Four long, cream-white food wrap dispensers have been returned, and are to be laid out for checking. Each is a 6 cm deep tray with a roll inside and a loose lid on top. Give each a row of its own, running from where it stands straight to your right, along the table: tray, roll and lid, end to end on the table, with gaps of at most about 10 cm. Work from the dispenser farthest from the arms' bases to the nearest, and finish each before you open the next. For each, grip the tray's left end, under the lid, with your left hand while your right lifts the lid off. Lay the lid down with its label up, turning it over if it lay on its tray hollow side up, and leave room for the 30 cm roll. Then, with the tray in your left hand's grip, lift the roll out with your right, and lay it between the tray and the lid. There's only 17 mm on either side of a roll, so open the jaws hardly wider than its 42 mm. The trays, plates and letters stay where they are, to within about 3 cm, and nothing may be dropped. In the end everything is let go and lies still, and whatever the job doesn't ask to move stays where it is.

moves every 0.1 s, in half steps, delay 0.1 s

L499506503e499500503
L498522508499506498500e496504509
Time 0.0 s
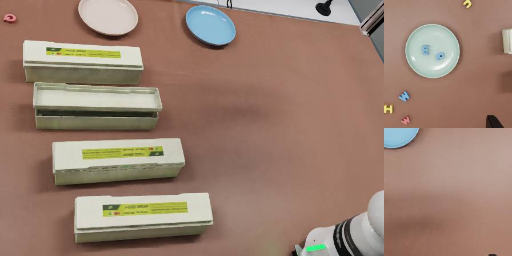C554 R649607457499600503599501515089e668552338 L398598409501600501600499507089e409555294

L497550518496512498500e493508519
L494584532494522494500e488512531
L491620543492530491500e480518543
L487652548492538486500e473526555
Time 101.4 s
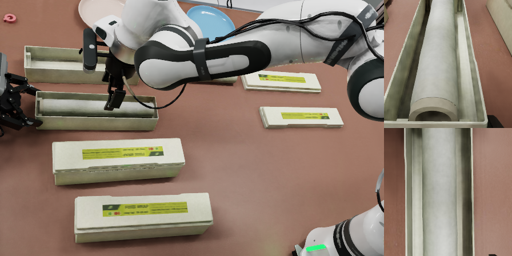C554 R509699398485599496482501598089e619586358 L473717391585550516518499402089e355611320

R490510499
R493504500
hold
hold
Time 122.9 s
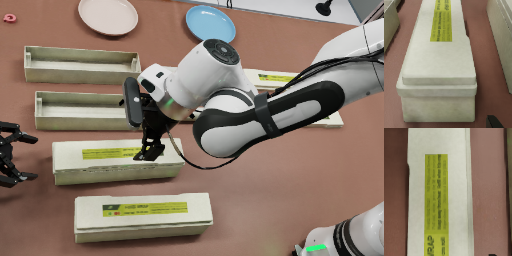C554 R529693363472596494478500598089e637562342 L478709352585550518521500402089e342618303

R494506499
R494506499
R494502499
hold
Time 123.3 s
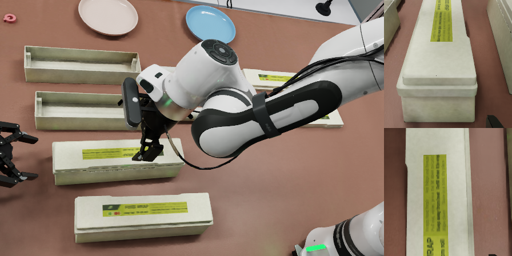C554 R528694363472596494479501598089e637562343 L478709352585550518521500402089e342618303

hold
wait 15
R500510500 L507504500
R494522499 L518510503
R489538497 L529518505
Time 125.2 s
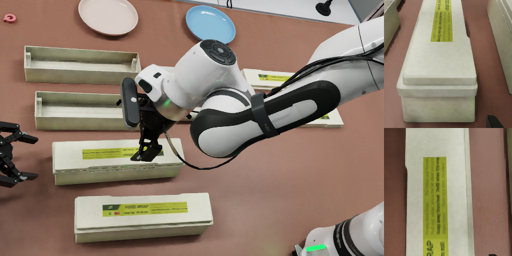C554 R527694363472596494479500598089e636563343 L478709352585550518521500402089e342619303

R485554495 L542526507
R482562494498498501500 L545530512500496500500
R478564495 L547530515
R480548498 L538524516
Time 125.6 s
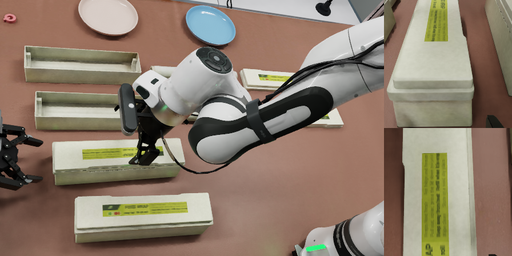C554 R527699362472596495479499598089e634565344 L482711351585550517520500402089e343622306

R482532502 L527518514
R483518503 L515514512
R486512504 L506512510
R488510503 L504512507
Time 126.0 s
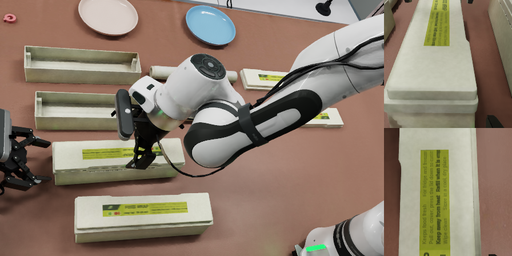C554 R526703362472596494478500598089e631567346 L485712352585549518521499402089e344629310

R491512501 L504512507
R493512500 L508510505
R496510500 L509508504
R497506499 L508506502
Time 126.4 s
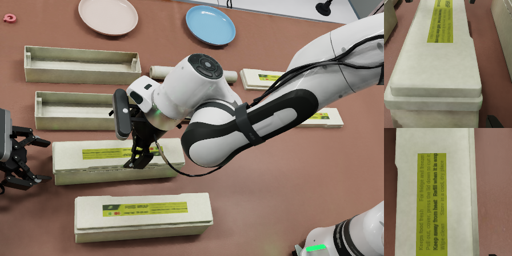C554 R525704362472596493478500598089e630569347 L486713353585550519522499403089e345630310

L506504501
R500500500
hold
hold
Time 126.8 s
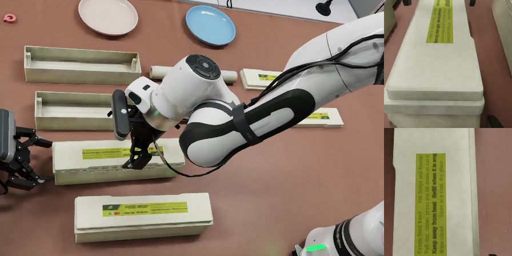C554 R524705362471596493478500598089e630569348 L487714353585550519522500402089e345631312

R502500499
L497498499e501488502
L499500498e502488503
R502502499
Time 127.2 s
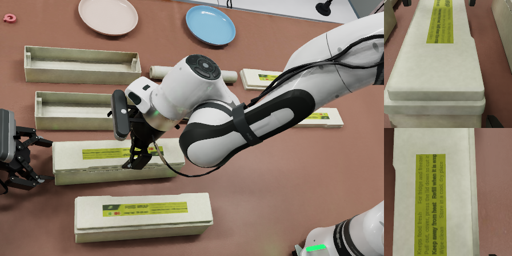C554 R524705362471596493478500598089e630569348 L487714354585549520522501402089e345632311

L500500493
L502498492
R502502499 L502496492
R502504499 L502496492
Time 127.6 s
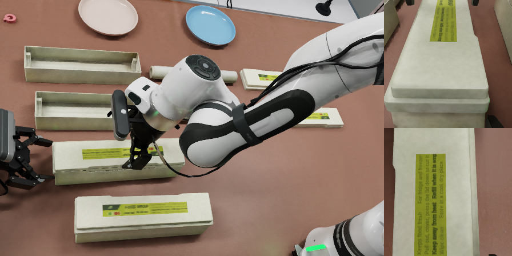C554 R524705362471596493478500598089e630569347 L486714354585549520523500403089e345632311

R502504499 L503498493
R499508498 L506500494
R499512498 L507506496
R496516498 L508510497
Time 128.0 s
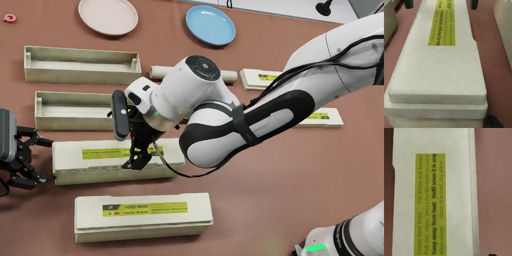C554 R524706362471596494478500598089e629570348 L488714353585549519522500403089e346632312

R496516498 L507512500
R494512499 L508514505
R496508500 L508514509
R494504501 L512514511
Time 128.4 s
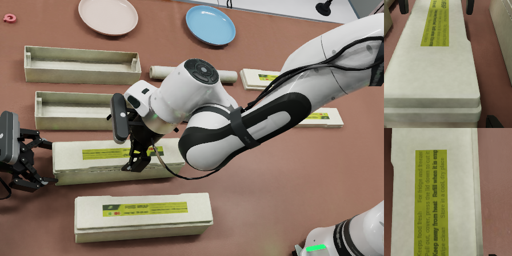C554 R524708362472596494478500598089e628570348 L489714352585549518521500402089e347632314

R495502503 L513516513
R495500503 L513514513
R494500501 L511512514
R494500501 L508510514
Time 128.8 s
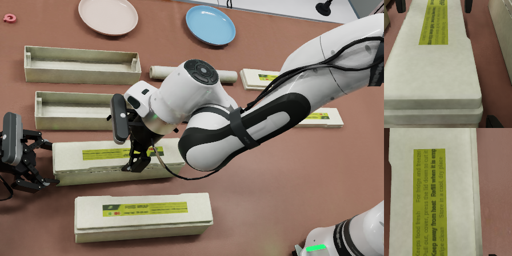C554 R524708362472596494478500598089e628571348 L490715352585550518521500402089e348632315

R494500501 L507508515
R496502500 L507508515e506514506
L506508513e506514506
L505508511
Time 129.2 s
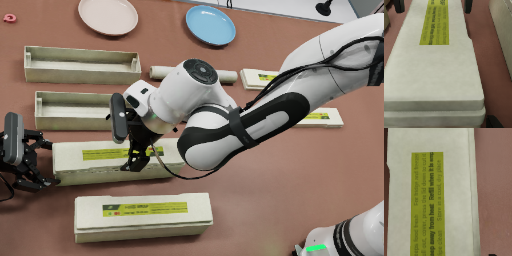C554 R523708362471596494478500598089e628571348 L491716353585550518521500402089e349633316

L503506508
L504500507
L502498503
hold
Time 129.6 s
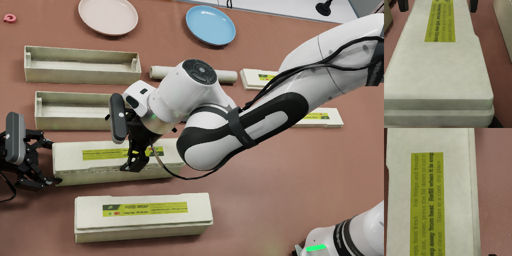C554 R523708362471596493478500598089e628571348 L491717354585550519522500402089e349634317

hold
hold
hold
R503498501500500500460 L497500499501500502460
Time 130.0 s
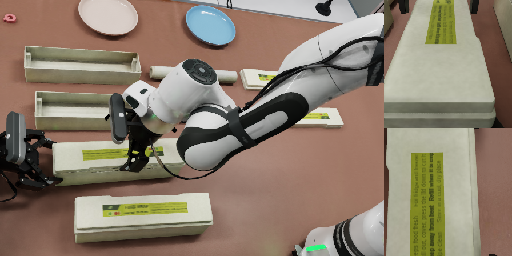C554 R523708362471596493478500598089e628571348 L491716354585550519522500402089e349634317

R503498501500500500460 L497500499501500502460
R503498501500500500460 L499498498498500501460
R503498501500500500460 L499498498498502501460
R503498501500500500460 L499498498498502501460
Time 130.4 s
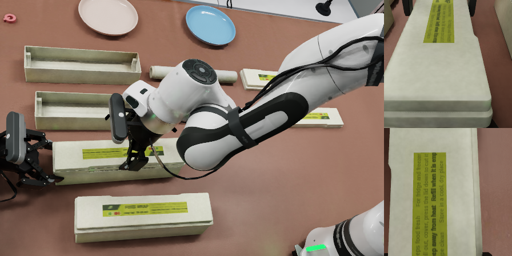C554 R523708362471596493478500598080e628571348 L491717354585550519522500403081e349634317

R503498501500500500460 L499498498500502500460
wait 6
R507476500
R513454502
R531432504
R551414506
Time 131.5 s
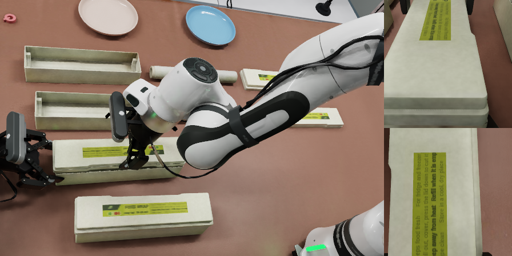C554 R523705363471595494479500598080e630569348 L491716354585549519522500402081e349634317

R558420502
R580440504
R596460504
R605476503
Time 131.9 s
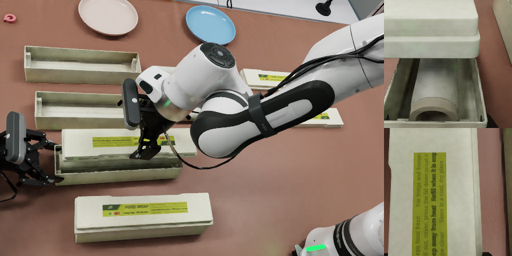C554 R529697365471595494479500598080e637564346 L491716354585549518521500402081e349634317

R612486506
R610488510
R606488512
R604486513
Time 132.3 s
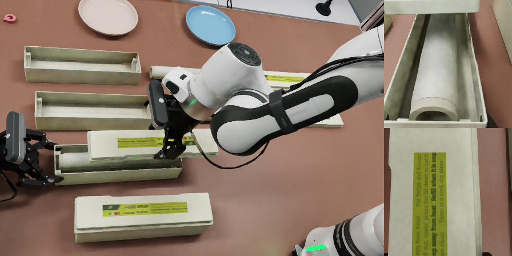C554 R544696367472596492479502598080e645559342 L491716354585549518521500402081e349633317

R606486515
R604484516506502501490 Le503490505
R605484517507502500490 Le503490505
R606484519507500500490
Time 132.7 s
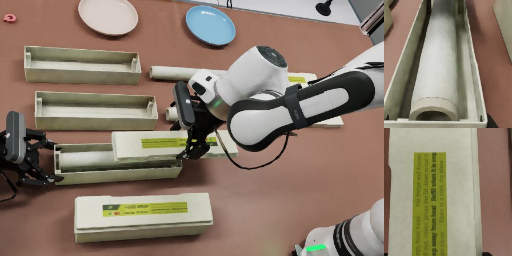C554 R558696369471595490479504598080e651555336 L491716355585549519522500402081e349633317

R605486517507500500490 L502502492
R605484517506500499490 L503504489
R604484516506500499490 L504504491
R602484517506498499490 L505504492
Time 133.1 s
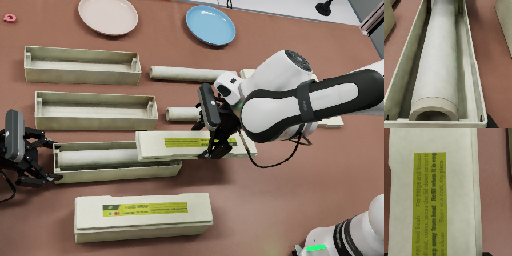C554 R575697372471595492480503598080e654551326 L491716355585550519522500402081e349632317

R603484518 L502504496
R603484518
R599484519
R598486517
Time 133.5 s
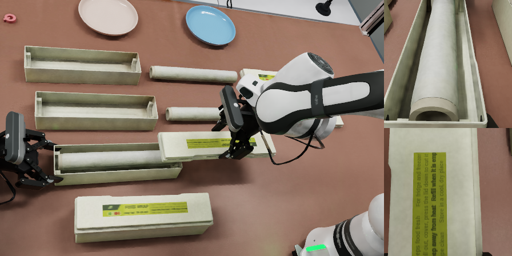C554 R588697374472596492480502598080e656550318 L491716354585550518521500402081e350632317

R598486517
R595488516
R595490516
R595490516
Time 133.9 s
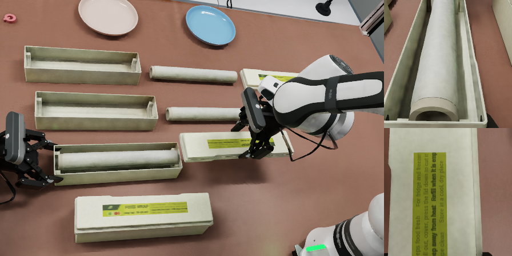C554 R602697377473596493480502598080e659550313 L491716354585550518521500402081e350632317

R592492516503502505490
R590492517503502505490
R590494517503500505490
R589494518503500505490
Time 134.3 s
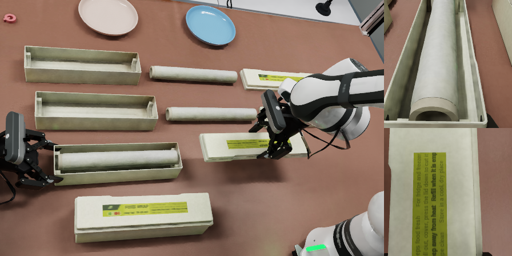C554 R619699381473596493481502598080e661549311 L491716354585550518521500402081e350632317

R590496517503498505490 Le504494507
R593498517 Le504494507
R593500517
R595502516
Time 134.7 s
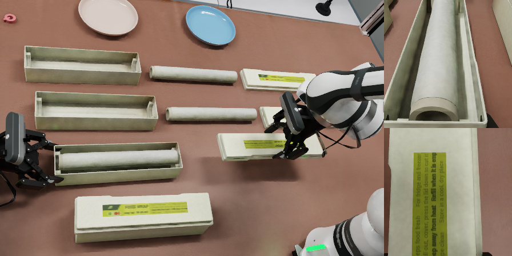C554 R632700384472596494482501598080e663549312 L491716354585549519521500402081e350632317

R595504516
R592506516
R592510516
R590516517
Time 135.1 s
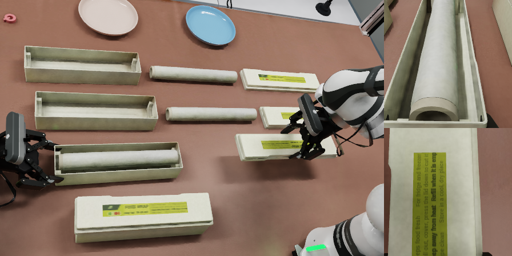C554 R645701386472596495482500598080e664549313 L491716354585549519521500402081e350632318

R588520516
R588526516
R590528520
R589528525
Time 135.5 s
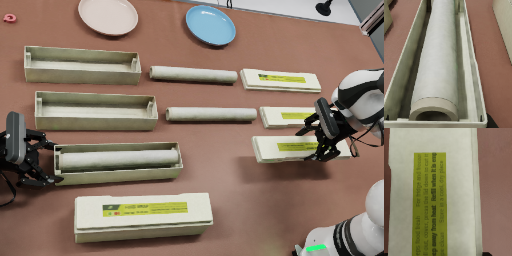C554 R659703387472596495481500598080e667549317 L491716354585550518521500402081e350631318

R592528530
R594530534
R594530534
R594532534
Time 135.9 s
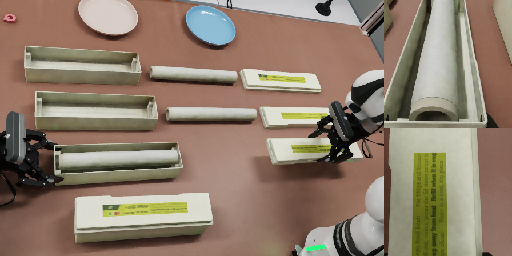C554 R672705390472596495481500598080e671549324 L491716354585550518521500402081e350631318

R596532533
R594532531
R588542528
R577548525
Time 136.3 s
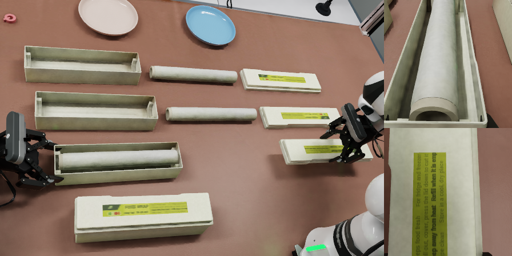C554 R687709393472596495482500598080e677551333 L491716354585550519521500402081e350631318

R563550522
R552548519
R538548516
R526544512
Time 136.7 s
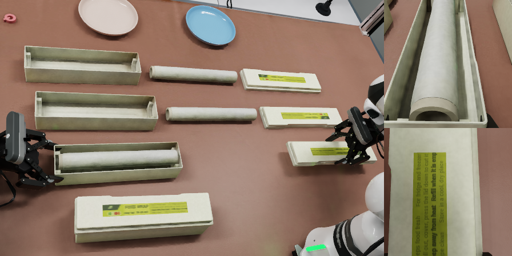C554 R694713395471596494482500598080e681553340 L491716354585550519521500402081e350631318

R518540510
R514534510
R512532511
R510530513e530518529
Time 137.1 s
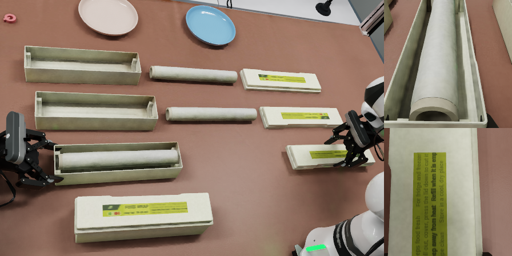C554 R696718395472596493481502598080e684555345 L491716354585550519521500402081e350631318

R510526513e529516524
R507522512
R508516509
R506514510
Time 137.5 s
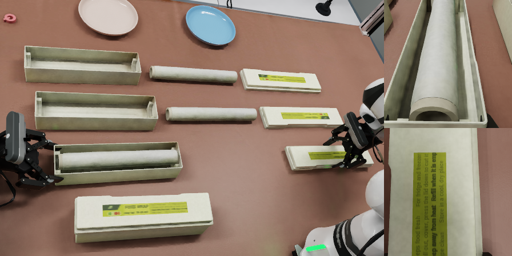C554 R697720395471596493481501598080e686556347 L491716354585550519521500402081e350631318

R505512511
R502512511
R503512508
R503510505 Le503494505
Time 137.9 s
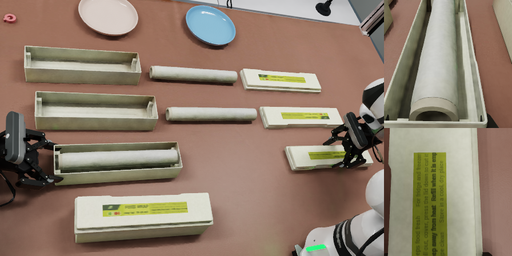C554 R697721396472596494480500598080e687557348 L491717354585550519521500402081e350631318

R502506503 Le503494505
R501504502e515502498
Re514500496 L502498496
L504498495
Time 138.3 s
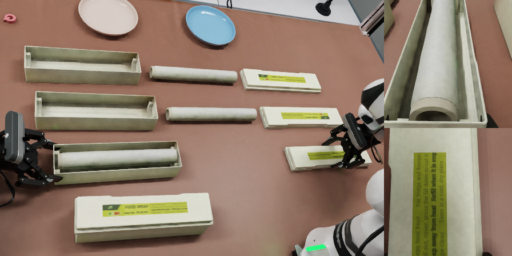C554 R697722397471596494480500598080e688558349 L491716354585550519522500402081e350630318

R502498496 L504498495
R501500494 L505498497
R498500497 L505498497
R498500497 L505498497
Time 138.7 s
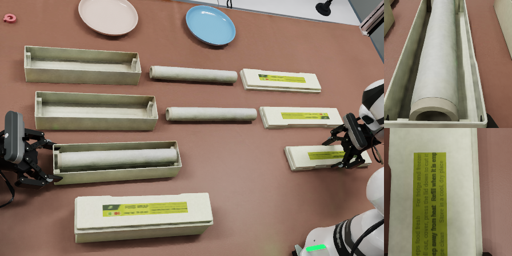C554 R698722397471595495479499598080e690558349 L490716354585550519522500402081e350630318

R498500497 L505500497
L503500498
hold
hold
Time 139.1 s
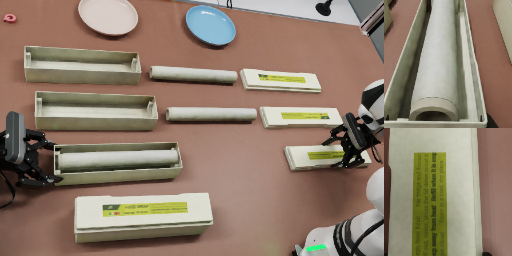C554 R697722397471596494480500598080e690558349 L491716354585550518521500402081e350630318

hold
hold
hold
hold
